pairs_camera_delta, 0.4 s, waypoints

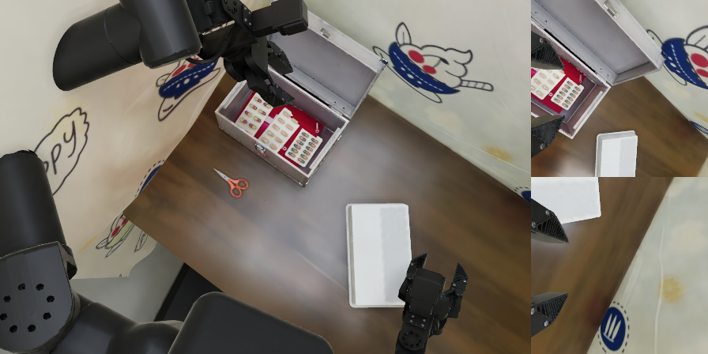R 355 177 914, 49 -48 73, 87 25 -42, 59. L 38 -166 831, 52 23 82, 3 96 -29, 55. Camera 1085, 0 -20 -98

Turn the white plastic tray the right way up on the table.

R: position x=-24 y=+22 z=+10 rotation rx=-1.7 ry=+3.2 rz=-0.6 grip=-9 | L: position x=+40 y=+30 z=+20 rotation rx=+0.0 ry=+0.6 rz=+6.4 grip=-10
